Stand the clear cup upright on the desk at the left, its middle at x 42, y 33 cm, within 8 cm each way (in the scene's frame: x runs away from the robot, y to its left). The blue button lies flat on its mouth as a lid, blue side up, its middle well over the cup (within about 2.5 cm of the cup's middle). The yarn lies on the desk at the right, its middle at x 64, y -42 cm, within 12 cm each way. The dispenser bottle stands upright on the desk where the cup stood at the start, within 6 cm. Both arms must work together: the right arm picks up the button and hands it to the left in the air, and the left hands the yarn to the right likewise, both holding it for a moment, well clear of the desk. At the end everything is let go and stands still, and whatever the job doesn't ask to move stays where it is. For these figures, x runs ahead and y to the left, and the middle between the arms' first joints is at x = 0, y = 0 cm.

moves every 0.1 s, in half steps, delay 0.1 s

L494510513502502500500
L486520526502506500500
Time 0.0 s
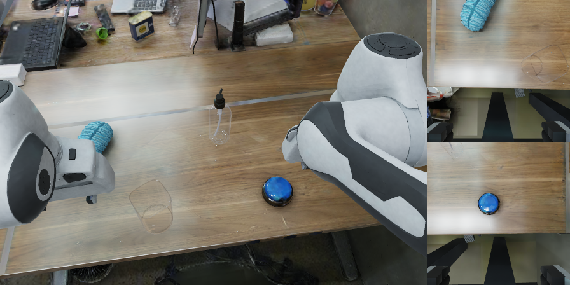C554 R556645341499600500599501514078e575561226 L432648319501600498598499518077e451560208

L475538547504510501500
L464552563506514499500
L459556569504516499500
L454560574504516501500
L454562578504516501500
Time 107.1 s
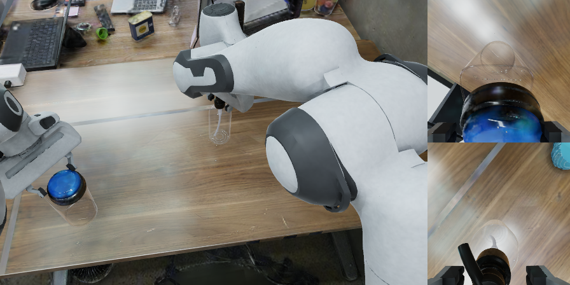C554 R503681410502600498575497434053e541578310 L410677346539587470559502580071e430562273

R497512510505498505500 L487508506503504496500
R497506510505498505500 L489514504503504496500
R495502509505498505500 L491512503503504496500
R495502507505498505500 L491510503503504496500
R495502507505498505500 L494506501503504496500
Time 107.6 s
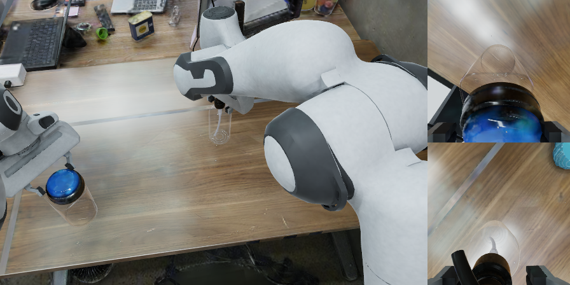C554 R503682410502600498575497434053e541578311 L409678347539587469559502580071e429563274

R495502507503498505500 L494504501503504496500
R495502507503498505500 L494502501503504496500
R495502507 L494502501503504496500
R495502507 L494502499503504496500
R495502507 L494502499503504496500
R495502507 L496502499503504496500
R495502505 L496502499503504496500
R495504503 L496502499503504496500
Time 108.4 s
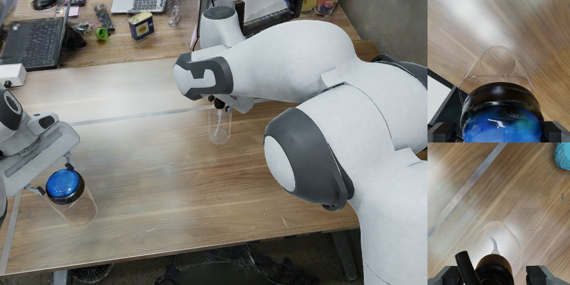C554 R503682411501600499576499435053e541578311 L409679348539587469560502580071e429564275

R498504502 L496502499503504496500
L496502499503504496500
L496502499503504496500
hold
hold
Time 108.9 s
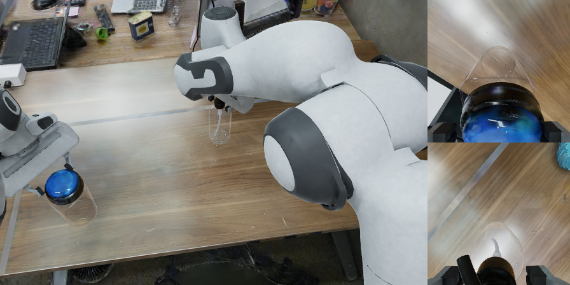C554 R503682411501600499576499435053e541579311 L408679347539587469561501580071e429564275

hold
L504498501
L504498501
hold
hold
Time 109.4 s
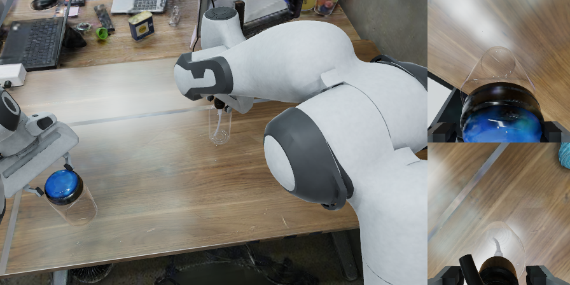C554 R503682411500600500576500435053e541579311 L408679347539586469561501579071e428564275

hold
R500500498500500500495 L502498500502500500514
R500500498500500500495 L502498500500500500507
R500500498500500500491 L502500500500500500506
R500500498500500500491
R500500498500500500491
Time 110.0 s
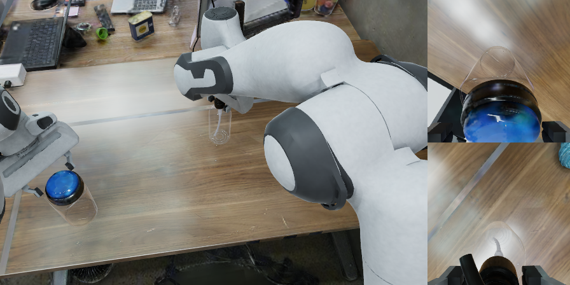C554 R502682411500600500576500435039e541579311 L408679348539586469561500579077e428564275

R500500498500500500491
R500500498500500500491
R500500498500500500491
R500500498500500500495
R500500498500500500495
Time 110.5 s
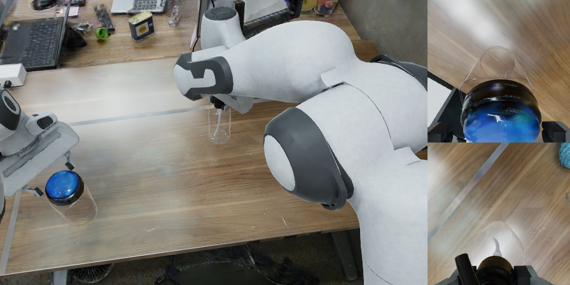C554 R502682411500600500576500435032e541579311 L408679348539586469561500579077e428564275

R500500498500500500495
R500500498500500500506
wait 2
R501484496 L495490503
R499468494 L491478507
R486456472 L482458513
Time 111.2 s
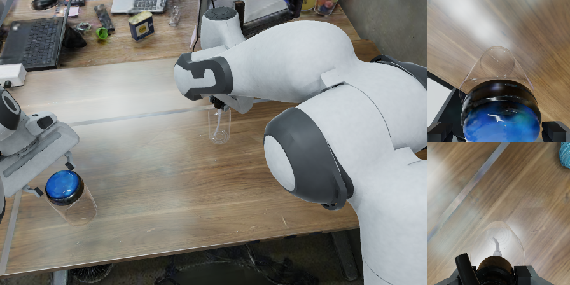C554 R502682411500600500576500435032e541578311 L408679348540586469561500579077e428564275

R472446447 L473442520
R474452443 L475448518
R467462426 L473444518
R466474416499504496500 L473442516
R463482409499506496500 L471438518
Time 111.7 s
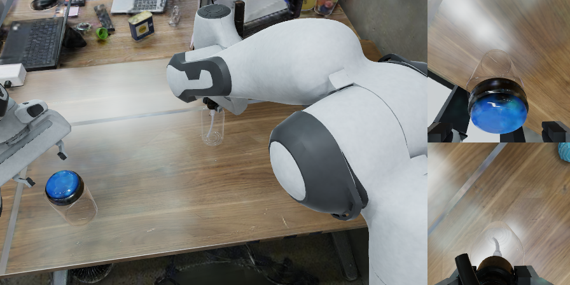C554 R496677403498600499577501437032e542574306 L404670351541586469561499579077e428564274

R460486405501506496500 L469434518
R458486405503506496500 L467432519
R462484407503506494500 L467434519
R464482407505504495500 L471444516
R464482407505504495500 L476454513
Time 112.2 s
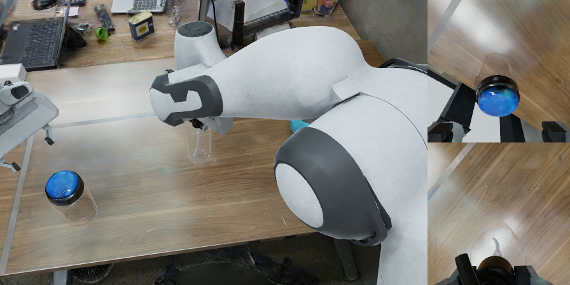C554 R486677387498600498577500436032e541569298 L400660355541586469562499579077e427564274

R463482409505504495500 L480464509
R463484409505504495500 L485476506
R463484411505504495500 L489484504
R465484414505506495500 L491492503
R465484414505506495500 L494494501
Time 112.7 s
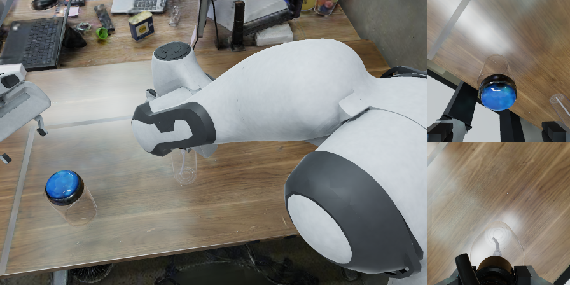C554 R477677371498600498577500436032e541565291 L398656356540586470562498578077e427564274

R463484413505504497500 L494496501
R462484415505504497500 L494496501
R462484415505504497500 L494496501
R462486415505504495500 L494496501
R464486420507504495500 L496496501
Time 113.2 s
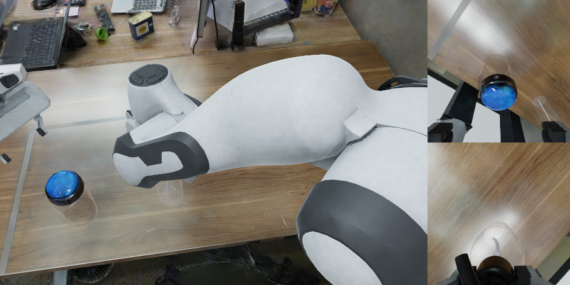C554 R469677356498600497577500436032e541563286 L398655356540586469562499579077e427564274

R467492426507506497500 L497498504
R468496430507506497500
R480508448505506497500
R487516466505504497500
R496522483505504497500
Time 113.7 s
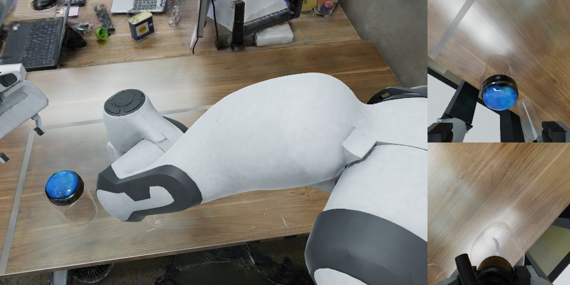C554 R462678342498600498577500436032e541562282 L397655356540586469561500579077e427564274

R501528496507504497500
R499522504505504497500
R497514506505504497500
R495506505505504497500
R495500507505504497500
